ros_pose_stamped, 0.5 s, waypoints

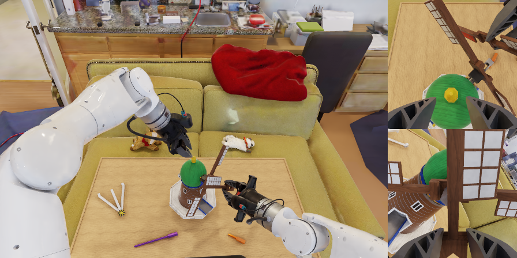R 454 -132 258, 76 52 -39, 59 -32 74, 26. L 541 -4 349, -2 -53 -85, -100 3 0, 29. Camera -36 18 979, 73 -5 -68, -5 -100 2
right_pose: {position: {x: 0.4537, y: -0.1322, z: 0.2579}, orientation: {x: 0.600, y: 0.577, z: 0.546, w: 0.095}}
right_gripper: {position: 0.0258}
left_pose: {position: {x: 0.5410, y: -0.0038, z: 0.3494}, orientation: {x: 0.668, y: -0.691, z: 0.193, w: 0.198}}
left_gripper: {position: 0.0293}

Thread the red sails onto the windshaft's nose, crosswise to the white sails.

right_pose: {position: {x: 0.4383, y: -0.0919, z: 0.2740}, orientation: {x: 0.579, y: 0.536, z: 0.609, w: 0.085}}
right_gripper: {position: 0.0000}
left_pose: {position: {x: 0.5411, y: -0.0039, z: 0.3492}, orientation: {x: 0.666, y: -0.693, z: 0.192, w: 0.198}}
left_gripper: {position: 0.0295}
